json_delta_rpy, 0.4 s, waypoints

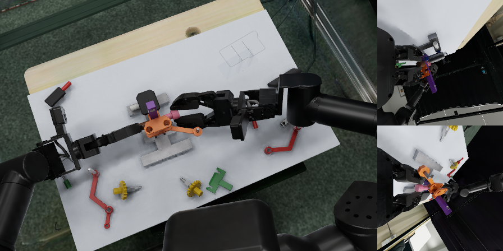R 432 -59 74, 35 89 -31, 71 -3 71, 28. L 433 55 78, -1 -100 -3, -34 -3 94, 20. Camera 131 40 1046, 25 -12 -96, -39 -92 1

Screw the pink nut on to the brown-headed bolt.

{"right": {"position": {"x": 0.0, "y": 2.4, "z": 0.0}, "rotation": {"roll": 0.1, "pitch": 0.0, "yaw": 0.0}, "grip": 0.00}, "left": {"position": {"x": -1.4, "y": -0.2, "z": -1.1}, "rotation": {"roll": -0.8, "pitch": -8.4, "yaw": 0.0}, "grip": 0.00}}
